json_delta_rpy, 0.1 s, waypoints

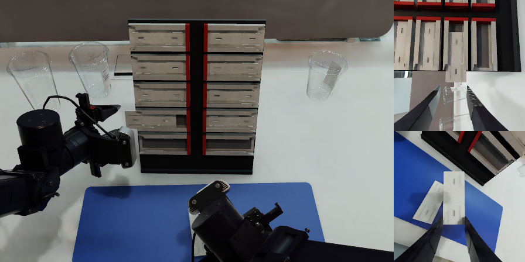R 325 -53 60, 65 5 -75, 45 -83 33, 38. L 522 168 134, 81 -51 -30, -34 0 -94, 52. Camera 8 10 708, 64 0 -77, -1 -100 -1

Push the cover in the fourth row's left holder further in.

{"right": {"position": {"x": 18.8, "y": -26.8, "z": 15.8}, "rotation": {"roll": -3.8, "pitch": -4.5, "yaw": 5.4}, "grip": 0.31}, "left": {"position": {"x": 1.9, "y": 7.3, "z": -4.1}, "rotation": {"roll": -0.1, "pitch": 0.1, "yaw": -0.5}, "grip": 0.27}}
